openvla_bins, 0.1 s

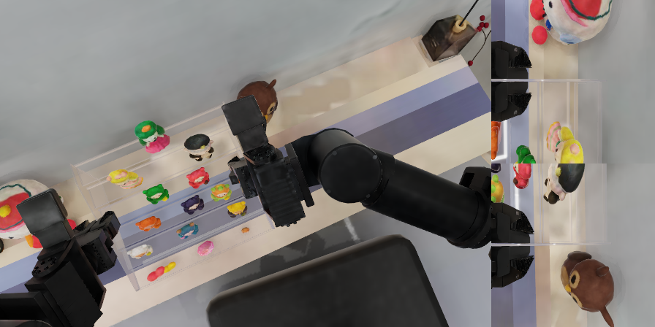R 2 -8 754, -17 -18 97, 92 -38 9, 3. L -275 111 719, -20 -24 95, 92 -39 9, 3. Camera 847, 0 -23 -97

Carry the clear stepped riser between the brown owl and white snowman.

127 127 129 128 128 128 0 127 127 129 128 128 128 0
